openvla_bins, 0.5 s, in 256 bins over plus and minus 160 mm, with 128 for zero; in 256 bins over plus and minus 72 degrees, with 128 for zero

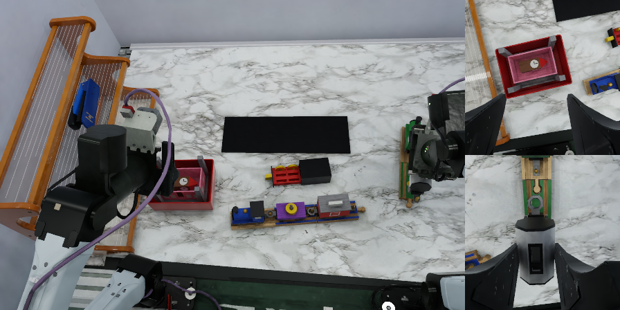R 413 36 810, 22 5 97, 97 13 -23, 40. L -151 29 751, 28 -34 90, 96 17 -23, 70. Camera 865, -12 -50 -86

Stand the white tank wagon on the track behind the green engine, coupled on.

132 115 138 128 129 127 0 128 128 128 128 128 128 211
